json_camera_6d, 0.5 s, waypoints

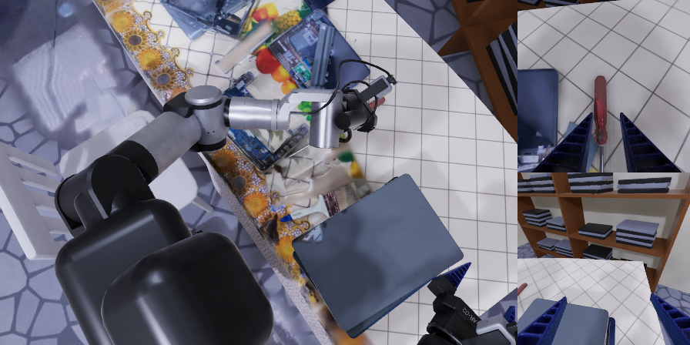R 427 214 675, 71 -58 39, 67 72 -15, 103. L 304 -177 1005, 61 -23 76, 53 83 -18, 36. Camera 1012, 0 -21 -98
{"right": {"position": [0.427, 0.214, 0.675], "rotation": [0.197, -0.369, -0.908, 0.673, 0.725, -0.148], "gripper": 0.103}, "left": {"position": [0.304, -0.177, 1.005], "rotation": [0.589, -0.515, -0.622, 0.535, 0.826, -0.177], "gripper": 0.036}}

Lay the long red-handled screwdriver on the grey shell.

{"right": {"position": [0.427, 0.213, 0.675], "rotation": [0.198, -0.368, -0.908, 0.673, 0.725, -0.147], "gripper": 0.103}, "left": {"position": [0.300, -0.183, 1.019], "rotation": [0.583, -0.531, -0.615, 0.550, 0.815, -0.182], "gripper": 0.037}}
